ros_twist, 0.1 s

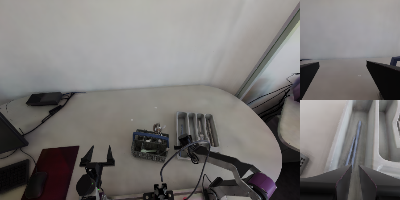R 285 -211 58, 60 -10 -80, -5 -99 9, 13. L 236 284 224, 100 -6 3, -6 -100 -2, 87. Camera -56 38 906, 66 -4 -75, -8 -100 -2

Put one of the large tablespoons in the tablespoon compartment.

right_twist: {linear: {x: 0.013, y: 0.022, z: 0.060}, angular: {x: -0.35, y: -0.03, z: 0.61}}
right_gripper: {position: 0.017}
left_twist: {linear: {x: 0.000, y: 0.000, z: 0.000}, angular: {x: 0.00, y: 0.00, z: 0.00}}
left_gripper: {position: 0.087}
